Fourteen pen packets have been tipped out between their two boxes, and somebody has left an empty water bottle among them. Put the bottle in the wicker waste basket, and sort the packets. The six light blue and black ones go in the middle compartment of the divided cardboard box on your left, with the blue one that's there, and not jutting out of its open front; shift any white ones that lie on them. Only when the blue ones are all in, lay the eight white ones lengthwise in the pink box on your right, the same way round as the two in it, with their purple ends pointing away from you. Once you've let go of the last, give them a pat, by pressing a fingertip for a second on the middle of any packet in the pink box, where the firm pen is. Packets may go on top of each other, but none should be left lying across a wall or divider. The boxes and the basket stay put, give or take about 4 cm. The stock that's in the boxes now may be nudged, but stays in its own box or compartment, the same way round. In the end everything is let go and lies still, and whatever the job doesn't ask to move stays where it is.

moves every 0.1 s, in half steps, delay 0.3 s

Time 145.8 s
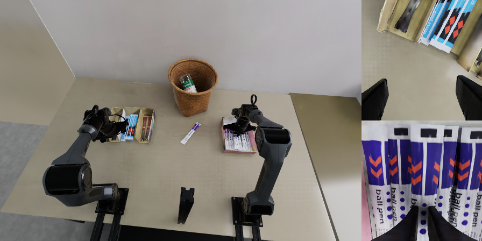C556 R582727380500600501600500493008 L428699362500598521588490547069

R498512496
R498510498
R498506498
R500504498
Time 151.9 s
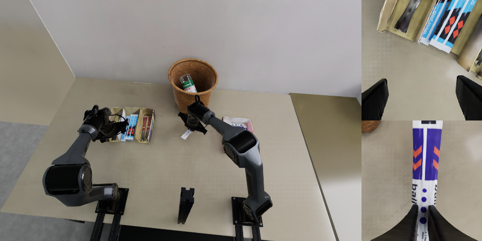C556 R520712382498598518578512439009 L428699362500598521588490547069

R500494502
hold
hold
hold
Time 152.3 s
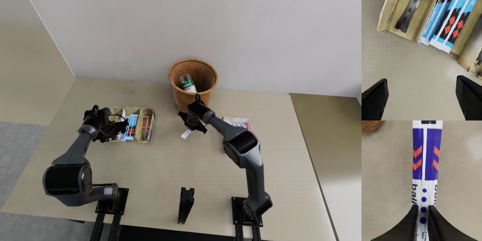C556 R520710382497598518578513439009 L428699362500598521588490547069

hold
R530498497500490496493
R562498493499480494493
R611496489499464490493
R645498488497454488493
R664496490497446486493
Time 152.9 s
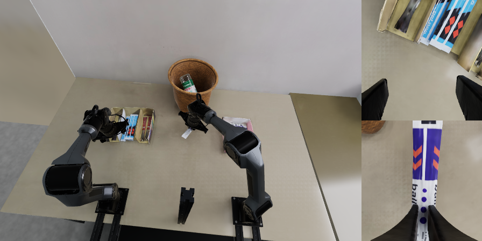C556 R524709382498598517581512443009 L428699362500598521588490547069

R668496490497444486493
R668496488497446488493
R668496488497448490493
R638526490497456492493
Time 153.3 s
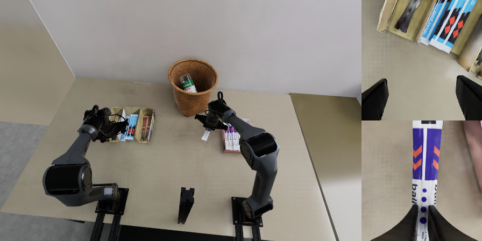C556 R550708379501599514594504465009 L428699362500598521588490547069

R608556493498464494493
R550592496500478496493
R512616501500488498493
R492610503
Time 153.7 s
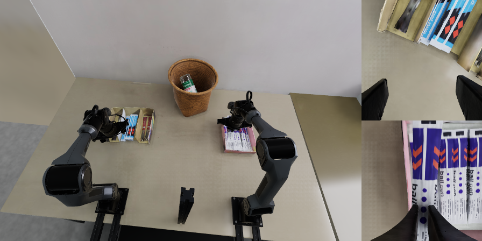C556 R574709377502599512599500490009 L428699362500598521588490547069

R490590503
R490554501
R492532501
R492520499
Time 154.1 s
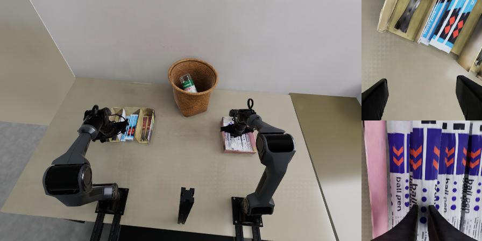C556 R577724377501599512600499494009 L428699362500598521588490547069

R494516499
R494516497
R494518497
R496514496
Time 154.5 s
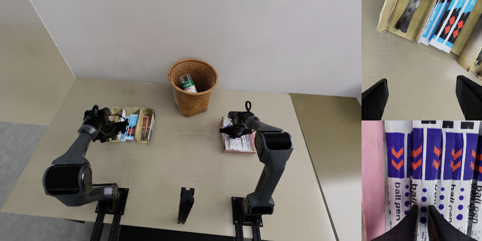C556 R577726378501599513600499494009 L428699362500598521588490547069

R498510498
hold
hold
hold
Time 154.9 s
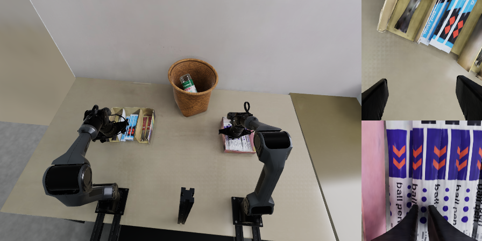C556 R576728377501599512600499494009 L428699362500598521588490547069

hold
R500500498500500500514
R500500498500500500511
R500500498500500500507
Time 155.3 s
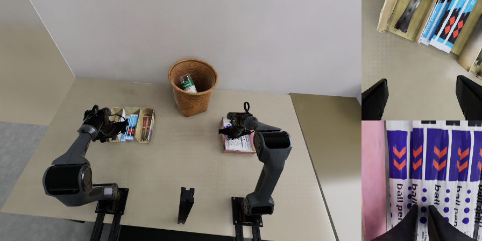C556 R576728377501599512600499494009 L428699362500598521588490547069

hold
hold
hold
R502474502
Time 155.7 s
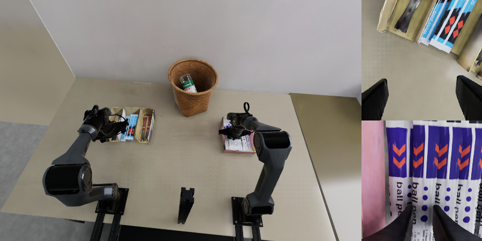C556 R576728377501599512600499494019 L428699362500598521588490547070

R504448502498500500500
R523452514484500501482
R542462527472500502482
R540494519476502502495
R524524502482502502500
R507530493490502503500
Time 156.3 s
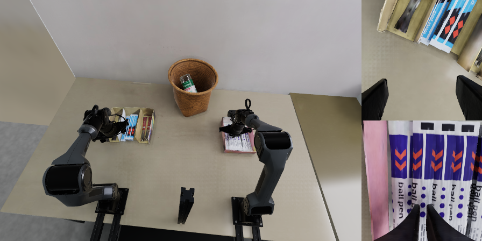C556 R578723380502600507600499495000 L428699362500598521588490547070

R502524498
R502518502
R502518504
R502516502
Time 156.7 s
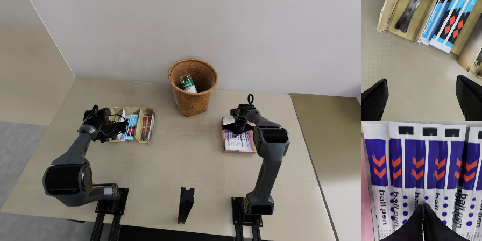C556 R581727380502600498600498494000 L428699362500598521588490547070

R502514500
R504514496
R504514496
R502514496
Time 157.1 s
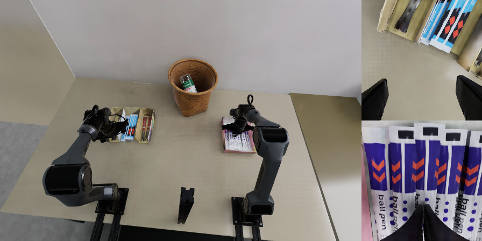C556 R581727381502600500600498494000 L428699362500598521588490547070

R502514496
R504512496
R502512496
R502512496
R502512496
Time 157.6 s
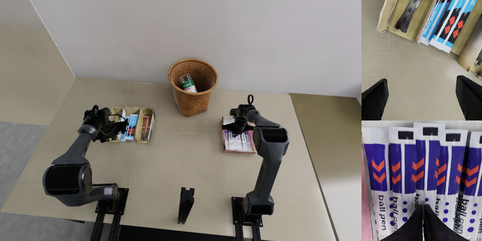C556 R581727381501600500600499494000 L428699362500598521588490547070

R502512496
R502512496
R502512496
R502512496
R502512496
R502512496
R502512496
R502512496
R502512496
R502512496
R502512496
R502512496
R502512496
R502492496
R502474496
R502446496
R502420498502500500500
R501378492506500499514
R499346488512498499507
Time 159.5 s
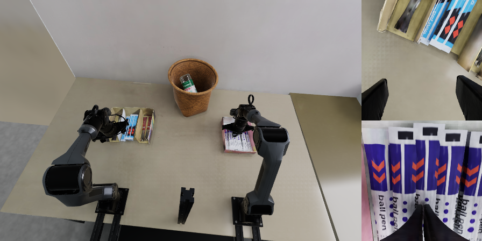C556 R581727380501600499600499494000 L428699362500598521588490547070

R495356442520498500528
R491378398528496500523
R489406364530496499540
R486420363534494501528
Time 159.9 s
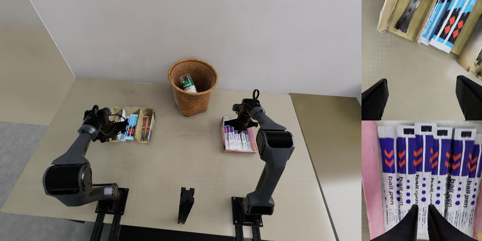C556 R581709378501600503600500494018 L428699362500598521588490547070

R487436393530494501526
R489448421526496500513
R493464460518498500506
R495472484512498499500
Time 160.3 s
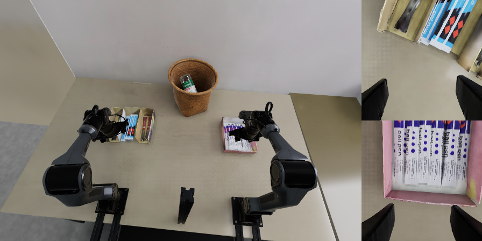C556 R579697353500598517600501496067 L428699362500598521588490547070

R496478498508498499500
R496480500508498499500
R496482500508498499500
R496482502506498499500
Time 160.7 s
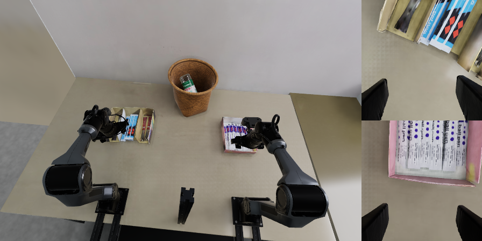C556 R579695349500598521600501497070 L428699362500598521588490547070

R498486502
R498490502
R498492502
R498494500
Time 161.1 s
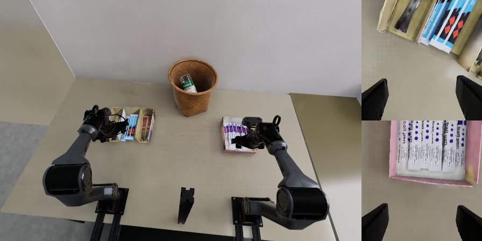C556 R579694349500597523600501497070 L428699362500598521588490547070

hold
hold
hold
hold
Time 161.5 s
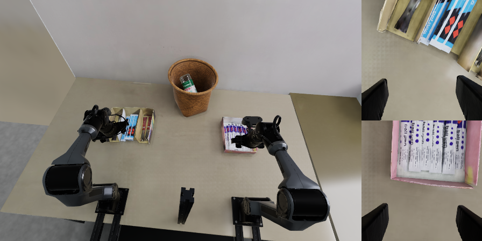C556 R579693349500597524600501497070 L428699362500598521588490547070

hold
hold
hold
hold
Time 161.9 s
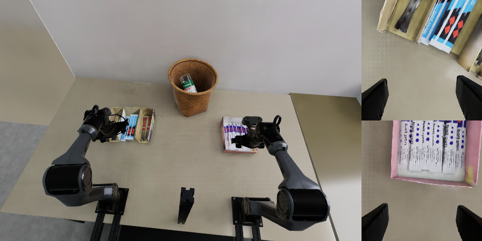C556 R579693349500597524600501497070 L428699362500598521588490547070

hold
hold
hold
hold
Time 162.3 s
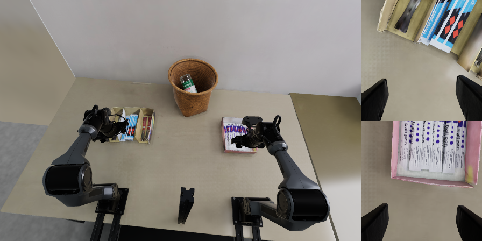C556 R579693349500597524600501497070 L428699362500598521588490547070

hold
hold
hold
hold
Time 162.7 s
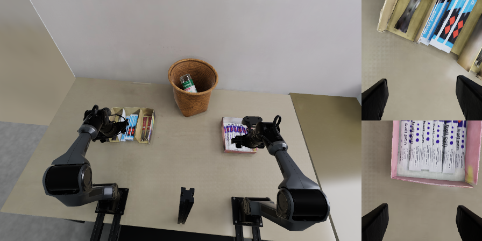C556 R579693349500597524600501497070 L428699362500598521588490547070

done
